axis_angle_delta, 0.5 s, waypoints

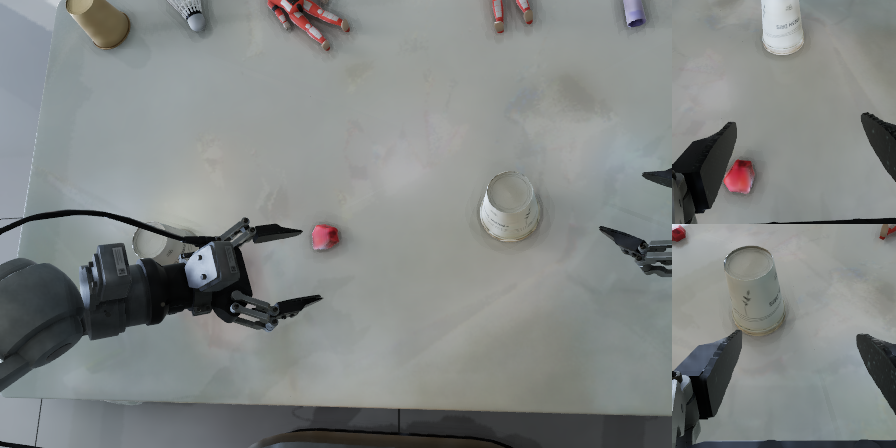R 365 -319 131, 46 63 -62, 81 -59 0, 75. L 292 28 137, 29 -72 -63, -93 -37 0, 78. Camera 146 -200 851, 26 26 -93, 7 -97 -25

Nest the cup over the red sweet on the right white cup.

right position: 0.0 0.0 0.0; gripper: 7.5
left position: -2.5 4.8 0.3; rotation: 0.51 0.84 -0.18 0.2; gripper: 7.9
